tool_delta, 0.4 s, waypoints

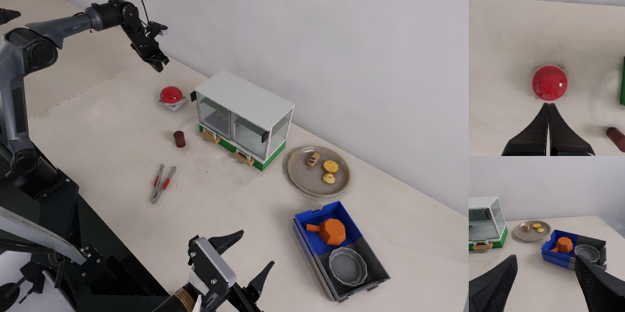R 32 471 155, 71 26 66, 68 1 -73, 69. L -268 520 820, 19 95 24, 79 0 -61, 0. Camera 698, 0 78 63, 100 0 0

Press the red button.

R500500500500500500501 L516499470500509500500
